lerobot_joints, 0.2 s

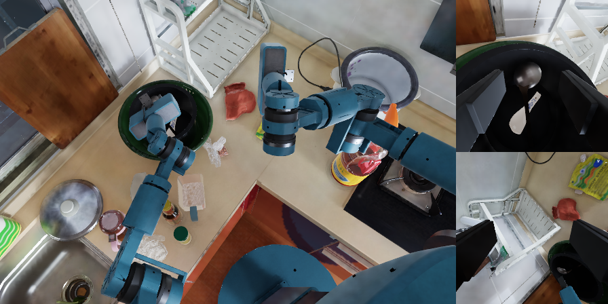R joints 164 -101 27 85 16 -132 1, 566 -221 402, 58 -42 -70, -57 41 -72, 72. L joints -134 -106 148 -47 8 48 -69, 772 36 195, 74 -22 -64, -9 -97 23, 52. Camera 207 139 1074, 32 -22 -92, -56 -83 0
{"right_j1.pos": 164.1, "right_j2.pos": -101.0, "right_j3.pos": 27.0, "right_j4.pos": 85.2, "right_j5.pos": 16.0, "right_j6.pos": -132.0, "right_j7.pos": 1.0, "right_grip.pos": 100, "left_j1.pos": -134.5, "left_j2.pos": -106.3, "left_j3.pos": 148.2, "left_j4.pos": -46.9, "left_j5.pos": 7.7, "left_j6.pos": 47.7, "left_j7.pos": -68.7, "left_grip.pos": 72}

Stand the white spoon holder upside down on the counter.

{"right_j1.pos": 164.1, "right_j2.pos": -101.0, "right_j3.pos": 27.0, "right_j4.pos": 85.2, "right_j5.pos": 16.0, "right_j6.pos": -132.0, "right_j7.pos": 1.0, "right_grip.pos": 100, "left_j1.pos": -134.2, "left_j2.pos": -105.2, "left_j3.pos": 148.4, "left_j4.pos": -51.0, "left_j5.pos": 6.8, "left_j6.pos": 50.7, "left_j7.pos": -68.1, "left_grip.pos": 64}
